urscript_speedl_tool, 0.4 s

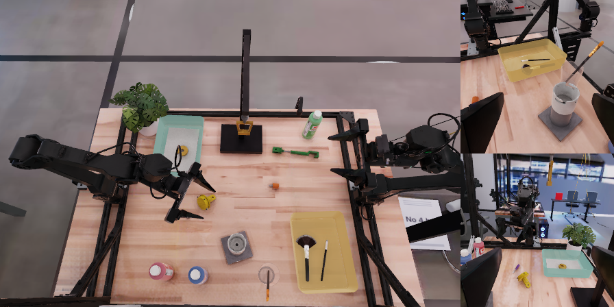R 255 642 300, -100 2 5, 5 -8 100, 80. L -79 787 212, 86 39 -34, -38 2 -93, 80. Camera 1025, -1 90 43, 100 1 0

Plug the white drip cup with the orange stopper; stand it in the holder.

speedl(in_tool([0.000, 0.000, 0.000, 0.00, 0.00, 0.00]), a=5) # right
rq_move(0) # right
speedl(in_tool([-0.126, 0.060, 0.176, -0.38, -0.09, 0.13]), a=5) # left
rq_move(0) # left
